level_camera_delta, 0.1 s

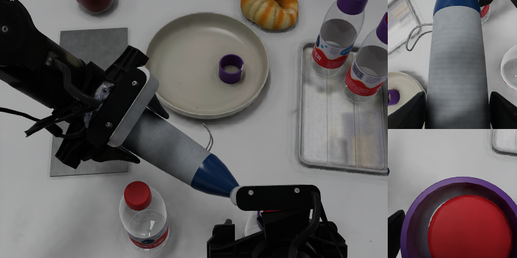R 89 574 156, -1 81 59, 100 0 2, 84. L -60 508 253, 55 84 -3, -54 32 -78, 54. Camera 688, 0 89 45, 100 0 0

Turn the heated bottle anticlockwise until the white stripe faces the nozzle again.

R504500499499500500460 L500500500500500500475
